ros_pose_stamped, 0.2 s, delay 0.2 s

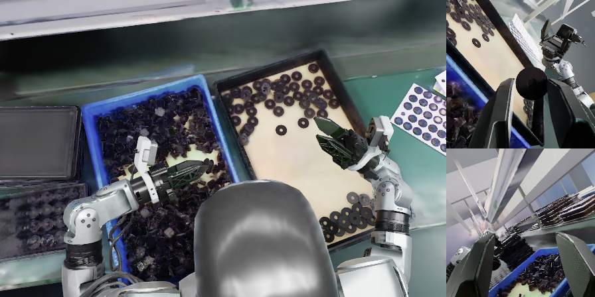R 270 -164 198, 46 78 43, 84 -22 -50, 49. L 232 65 164, 32 -94 -12, -54 -29 79, 27. Camera 50 46 756, 34 -4 -94, -11 -99 1
right_pose: {position: {x: 0.2696, y: -0.1636, z: 0.1977}, orientation: {x: -0.519, y: -0.119, z: -0.584, w: 0.613}}
right_gripper: {position: 0.0493}
left_pose: {position: {x: 0.2320, y: 0.0651, z: 0.1636}, orientation: {x: 0.739, y: -0.120, z: 0.313, w: 0.585}}
left_gripper: {position: 0.0270}

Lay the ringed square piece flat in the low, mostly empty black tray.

right_pose: {position: {x: 0.2690, y: -0.1670, z: 0.1961}, orientation: {x: -0.522, y: -0.115, z: -0.584, w: 0.611}}
right_gripper: {position: 0.0499}
left_pose: {position: {x: 0.2100, y: 0.1244, z: 0.1466}, orientation: {x: 0.800, y: -0.143, z: 0.307, w: 0.495}}
left_gripper: {position: 0.0000}
